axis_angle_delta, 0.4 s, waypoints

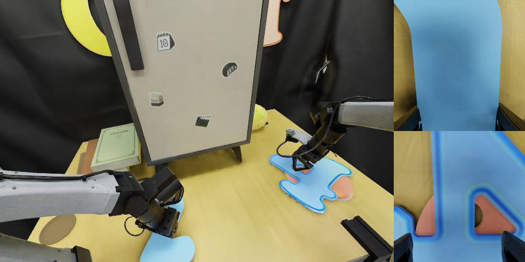R 420 -298 70, 20 17 -97, 67 -74 1, 75. L 177 164 21, 25 -9 -96, -21 -98 3, 59. Camera -81 0 550, 82 14 -56, 12 -99 -7

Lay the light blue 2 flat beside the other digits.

right position: -0.5 -0.1 -0.2; rotation: -0.01 0.99 0.13 1.5; gripper: 7.4
left position: -0.6 0.9 -0.7; rotation: 0.92 0.38 0.02 3.0; gripper: 1.8
